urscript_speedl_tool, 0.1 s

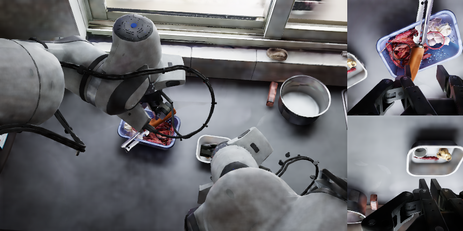R 133 874 389, 8 83 56, -99 0 14, 11. L -58 825 473, 4 100 8, -77 -2 63, 41. Camera 966, 0 87 49, 100 0 0

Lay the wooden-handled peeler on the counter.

speedl(in_tool([0.009, 0.000, 0.011, 0.01, -0.01, 0.02]), a=5) # right
rq_move(222) # right
speedl(in_tool([-0.004, -0.002, 0.027, 0.01, 0.10, 0.19]), a=5) # left
rq_move(137) # left
